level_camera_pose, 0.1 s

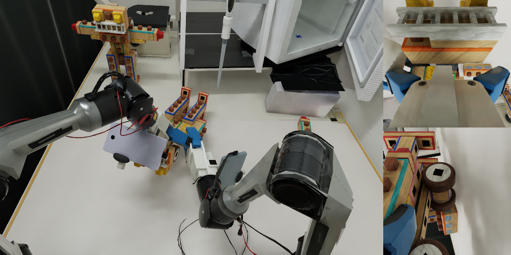R 24 610 504, -14 24 96, -10 96 -25, 29. L -48 592 478, 15 93 34, -92 1 38, 29. Camera 705, 4 75 66, 100 -5 0
R506652376486524596490596475029 L488648370515593534408501538029

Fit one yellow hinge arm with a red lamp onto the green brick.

R506652376485523596491596475000 L489648370516593534408501540000
